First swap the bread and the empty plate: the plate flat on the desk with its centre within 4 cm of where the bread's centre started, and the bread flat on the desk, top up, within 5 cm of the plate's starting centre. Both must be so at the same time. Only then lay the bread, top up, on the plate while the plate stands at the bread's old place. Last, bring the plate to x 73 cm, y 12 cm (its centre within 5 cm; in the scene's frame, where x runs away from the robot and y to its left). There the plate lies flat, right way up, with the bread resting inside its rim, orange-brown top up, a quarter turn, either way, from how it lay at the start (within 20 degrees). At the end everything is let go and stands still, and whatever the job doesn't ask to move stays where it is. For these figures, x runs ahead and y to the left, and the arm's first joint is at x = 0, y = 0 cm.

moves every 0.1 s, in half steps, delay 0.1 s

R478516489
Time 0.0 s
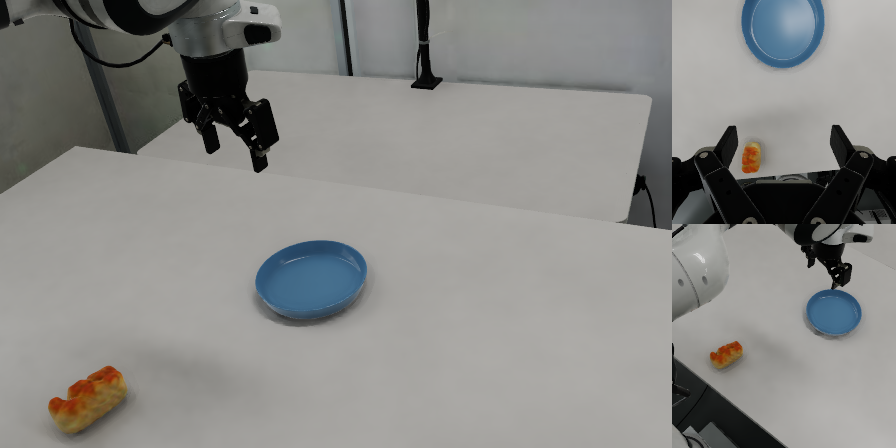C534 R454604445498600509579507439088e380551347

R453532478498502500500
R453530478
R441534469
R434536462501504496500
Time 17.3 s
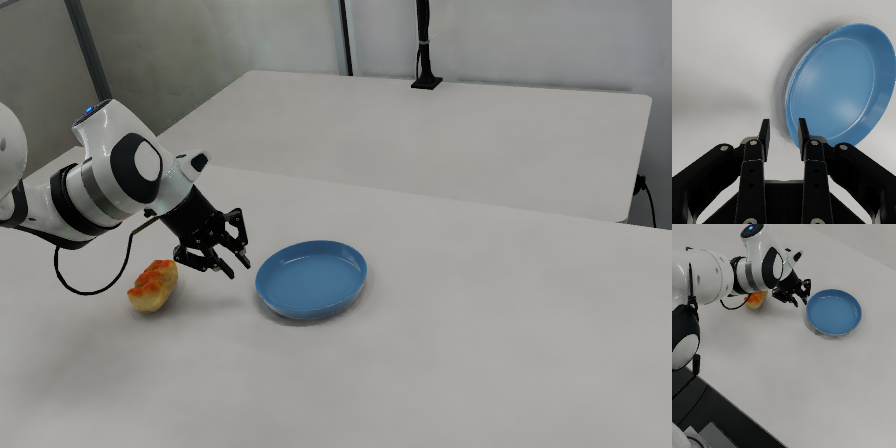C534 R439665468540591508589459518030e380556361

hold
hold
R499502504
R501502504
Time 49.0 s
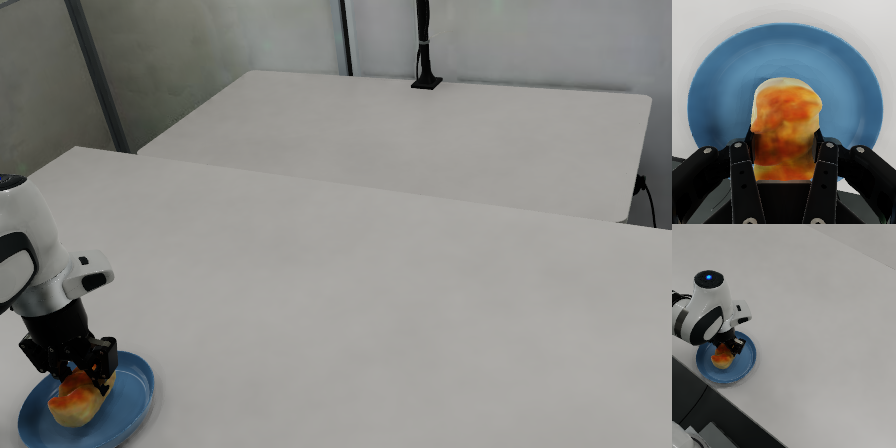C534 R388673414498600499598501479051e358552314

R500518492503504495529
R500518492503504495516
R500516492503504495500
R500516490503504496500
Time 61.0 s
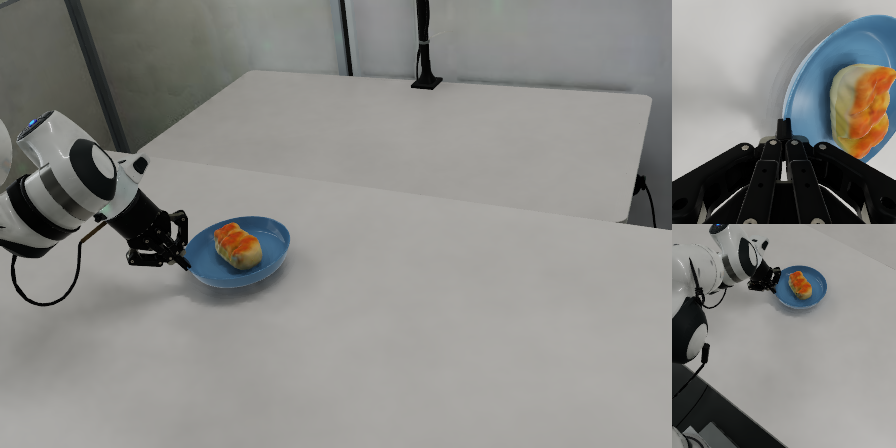C534 R413670482538591517582459541003e382558365

R509522553504476501498
R506516548504480501498
R500508539504484501498
R495508532504486499498
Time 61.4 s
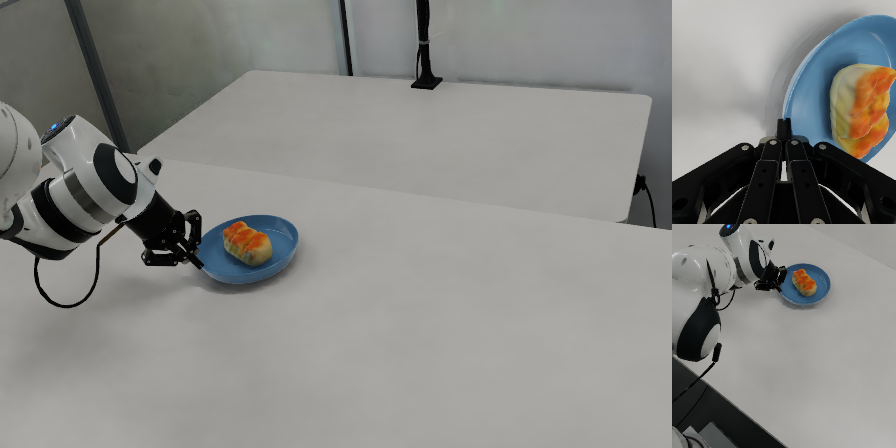C534 R417674487536591519578460547003e386561369

R493510525506488499498
R491512523506490499498
R490514520506492501498
R488516518506492501498
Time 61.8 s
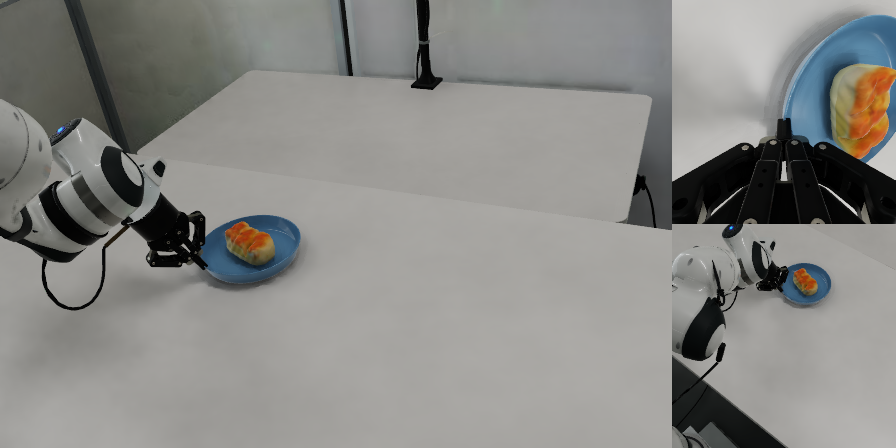C534 R418676488535591520577459549003e387562371

R486514518504494501528
R487512516504494501528
R485512515504494501527
R487508516504494501514
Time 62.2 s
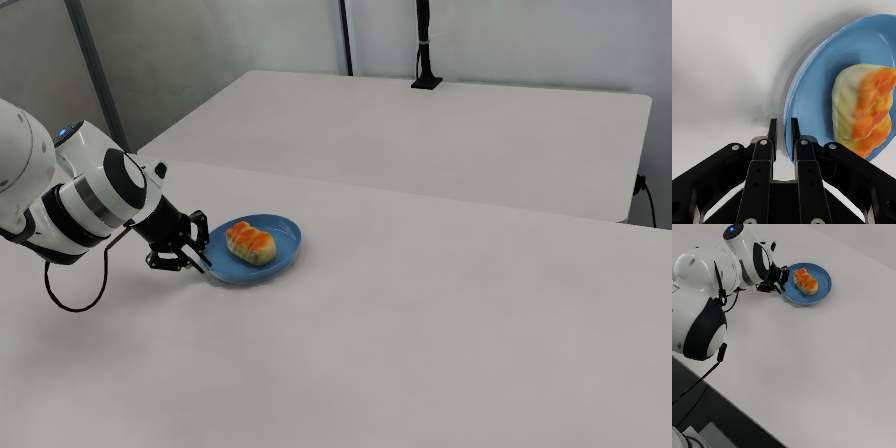C534 R418677488535591520576459550022e388562371

R486504518506494501500
R486500518506494499500
R487502514504496499500
R490502508
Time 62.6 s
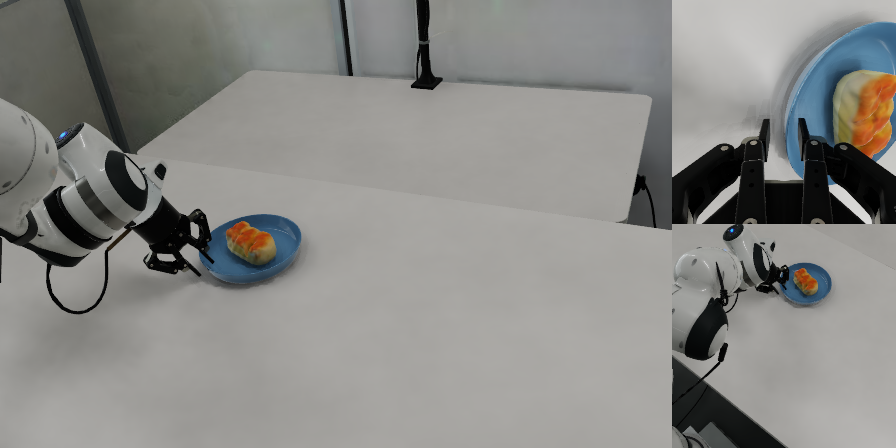C534 R417677490535591522575459551030e388563372

R493502505
hold
hold
hold
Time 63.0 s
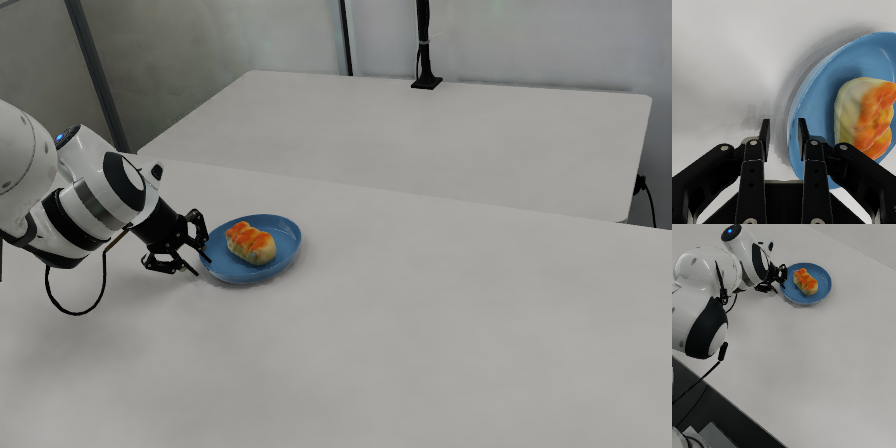C534 R416678490535591523575458551030e388563372

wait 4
R493478494
R484458489
R473426480
R463398470
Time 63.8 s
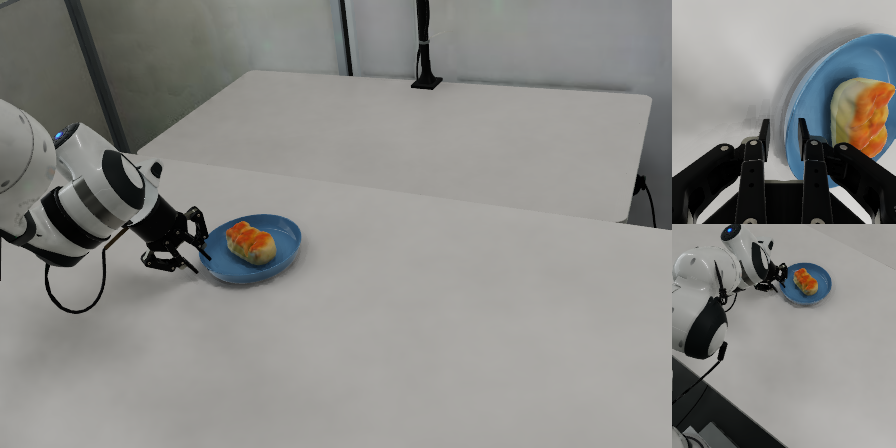C534 R415676491535591524575458550030e387562371

R465378460
R471370451494498499500
R480376449492498498500
R486384448492498498500
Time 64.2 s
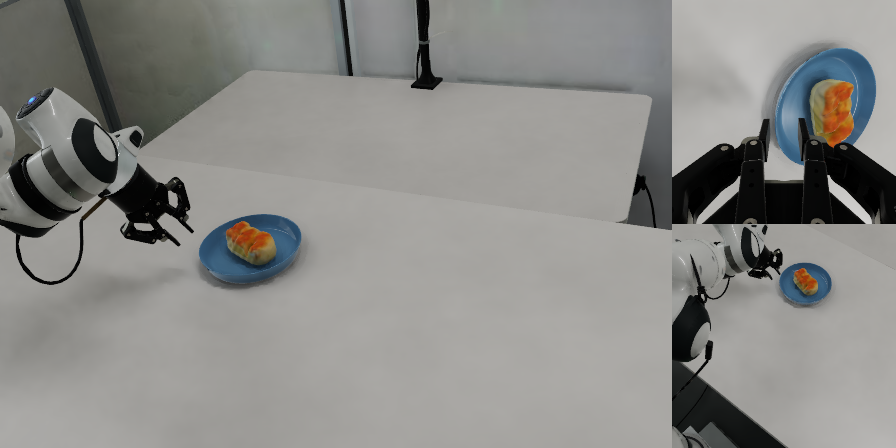C534 R411659492534590527576457549030e381558365

R491426453490498498500
R494460460492498500500
R497490467492498500500
R498504469491498502500
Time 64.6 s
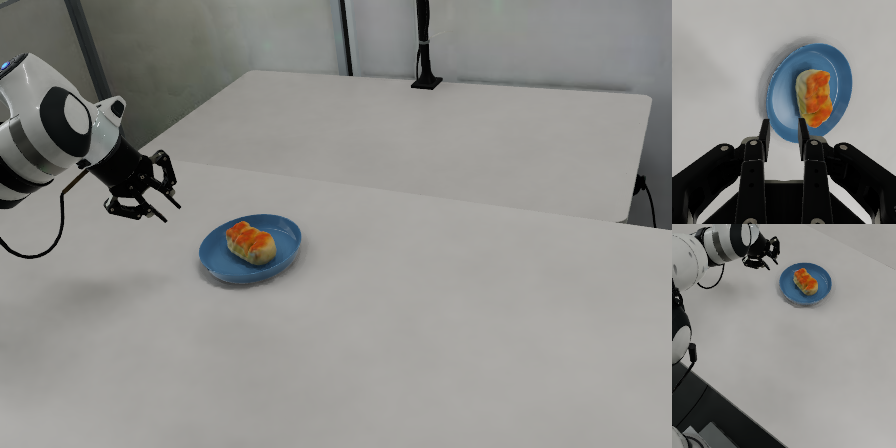C534 R409646490535590527575456549030e376554359

R498508469491498502500
R496506471491498502500
R495502474494500501500
R496498481
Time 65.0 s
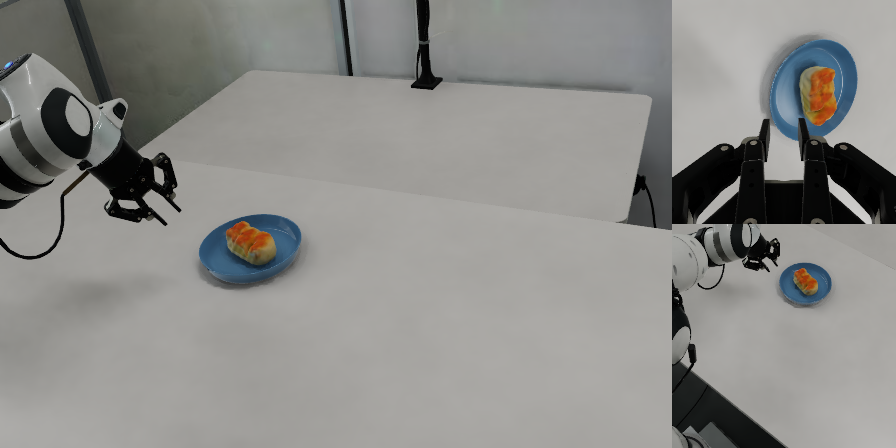C534 R410647488534591525576458550030e376554358

R497496487
R499496494
hold
hold
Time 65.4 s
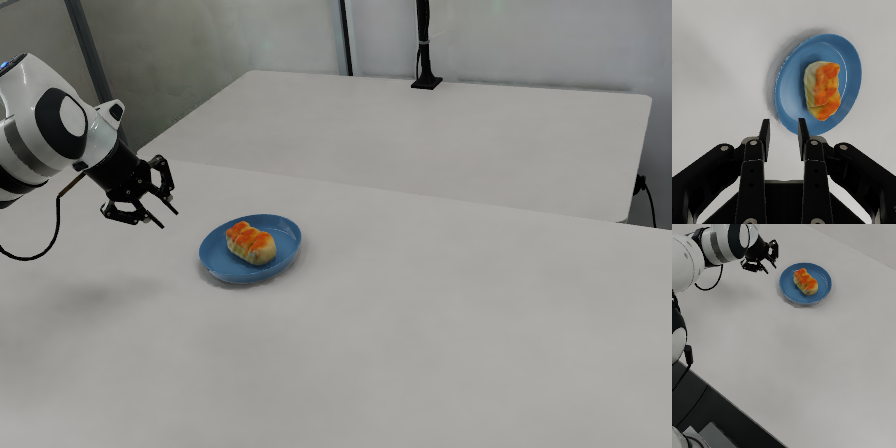C534 R409647486535591523575458551030e375553357

hold
hold
hold
hold
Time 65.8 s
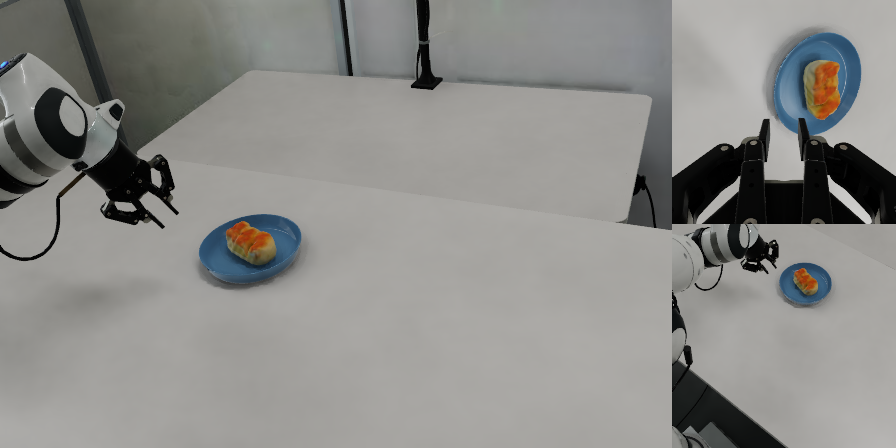C534 R409647485535591523575458551030e375553357

hold
hold
hold
hold
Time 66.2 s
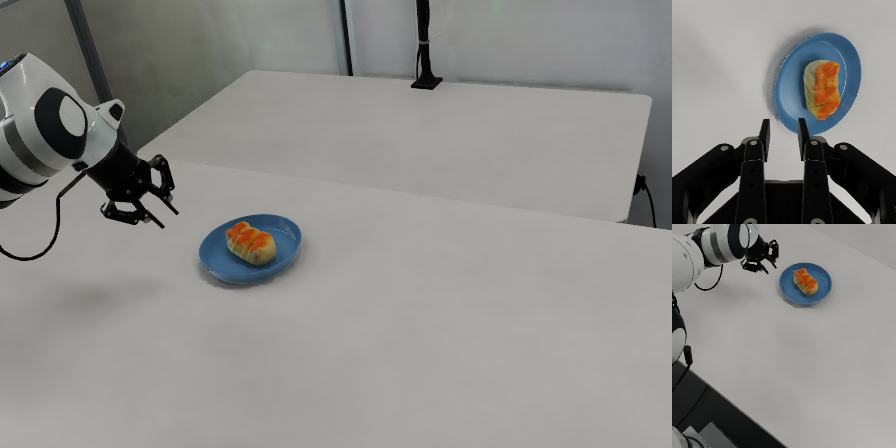C534 R409647485535591523575458551030e375553357

hold
hold
hold
hold
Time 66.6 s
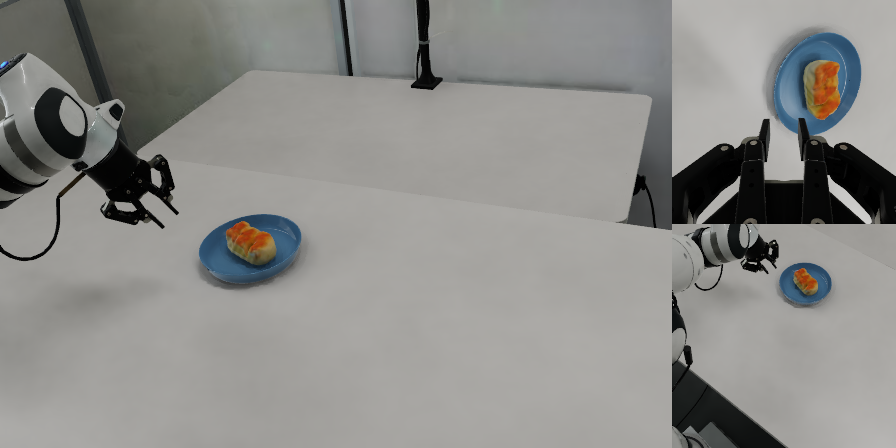C534 R409647485535591523575458551030e375553357

hold
hold
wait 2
R499498504
R499498504
done
